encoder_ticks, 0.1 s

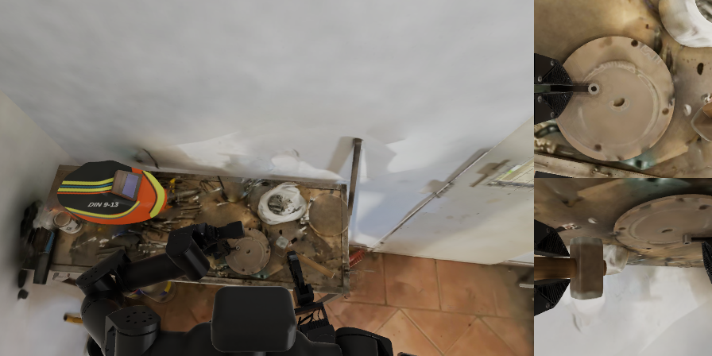R joints 9 -54 72 -132 64 58 -16, 309 -108 80, 93 30 -20, 20 3 98, 25. L joints -33 46 -57 -138 -13 89 -62, 327 122 37, 7 -26 -96, -96 -27 0, 7. Camera 50 -25 1282, 41 2 -91, 7 -100 2
2145,1435,2862,544,2777,2703,1868,25,1667,2568,1395,482,1906,3064,1343,7

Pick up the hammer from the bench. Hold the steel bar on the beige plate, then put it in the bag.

2170,1605,2865,709,2829,2774,1705,0,1675,2565,1397,487,1903,3057,1346,0
